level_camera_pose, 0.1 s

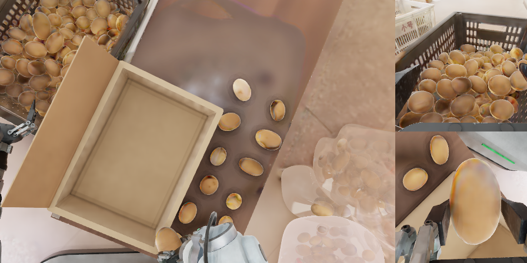R 32 767 -251, -29 94 -20, -84 -35 -42, 54. L -362 898 106, 16 27 95, 99 0 -17, 101. Camera 1000, 12 99 2, 99 -12 0
R508692187471594480416465458054 L409724277516527595599500483101

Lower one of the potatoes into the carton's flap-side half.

R502692192472594479418466454041
